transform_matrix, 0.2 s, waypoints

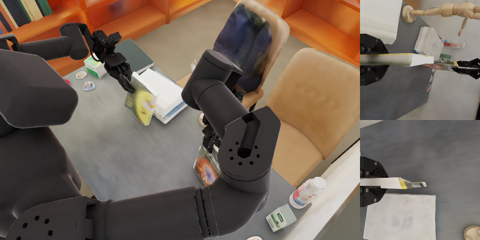R 428 -169 228, -17 -9 -98, 97 -20 -15, 14. L 397 239 179, 2 -91 -41, -97 -12 22, 19. Camera 90 -401 981, 36 42 -83, 76 -65 0
right matrix: 0.178 0.969 -0.175 0.428 0.977 -0.195 -0.088 -0.169 -0.120 -0.155 -0.981 0.228; gripper: 0.014
left matrix: 0.245 -0.969 0.020 0.397 -0.393 -0.118 -0.912 0.239 0.886 0.216 -0.410 0.179; gripper: 0.019

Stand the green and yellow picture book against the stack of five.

right matrix: 0.177 0.969 -0.174 0.428 0.977 -0.195 -0.089 -0.169 -0.120 -0.154 -0.981 0.229; gripper: 0.000
left matrix: 0.245 -0.969 -0.046 0.392 -0.634 -0.124 -0.764 0.212 0.734 0.216 -0.644 0.207; gripper: 0.000
